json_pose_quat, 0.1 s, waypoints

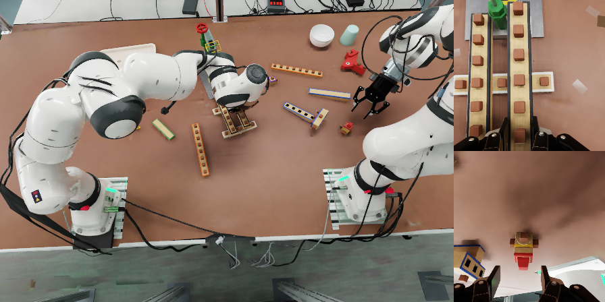R 286 -577 89, -51 50 -71, -70 -72 -1, 54. L 352 -72 54, 25 8 -96, 29 -96 -1, 32. Camera -257 11 1030, 39 -1 -92, -5 -100 -1
{"right": {"position": [0.286, -0.577, 0.089], "rotation": [0.146, -0.857, 0.345, 0.354], "gripper": 0.054}, "left": {"position": [0.352, -0.072, 0.054], "rotation": [0.022, -0.981, -0.145, -0.131], "gripper": 0.032}}

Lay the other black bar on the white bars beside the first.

{"right": {"position": [0.285, -0.577, 0.089], "rotation": [0.142, -0.858, 0.347, 0.352]}, "left": {"position": [0.353, -0.075, 0.051], "rotation": [0.020, -0.981, -0.147, -0.128], "gripper": 0.001}}
